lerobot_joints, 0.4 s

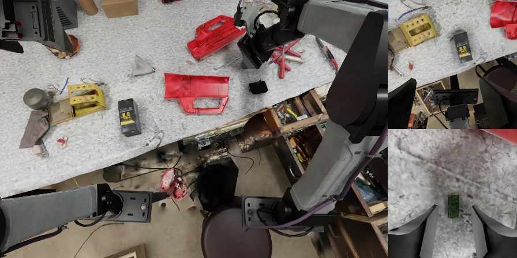R joints 2 124 92 -37 -29 -52, 471 -154 28, 30 50 -81, 86 -51 1, 44. L joints 11 85 109 -87 5 9, 274 273 299, 47 0 -88, 0 -100 1, 87. Camera 52 0 543, 31 3 -95, 4 -100 -2
{"right_j1.pos": 2.4, "right_j2.pos": 124.0, "right_j3.pos": 92.3, "right_j4.pos": -36.8, "right_j5.pos": -29.0, "right_j6.pos": -51.9, "right_grip.pos": 51, "left_j1.pos": 11.0, "left_j2.pos": 85.2, "left_j3.pos": 109.2, "left_j4.pos": -86.8, "left_j5.pos": 5.5, "left_j6.pos": 9.5, "left_grip.pos": 100}

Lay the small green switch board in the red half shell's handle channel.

{"right_j1.pos": 2.7, "right_j2.pos": 125.1, "right_j3.pos": 92.7, "right_j4.pos": -36.6, "right_j5.pos": -29.1, "right_j6.pos": -52.0, "right_grip.pos": 50, "left_j1.pos": 11.0, "left_j2.pos": 85.2, "left_j3.pos": 109.2, "left_j4.pos": -86.8, "left_j5.pos": 5.5, "left_j6.pos": 9.5, "left_grip.pos": 100}
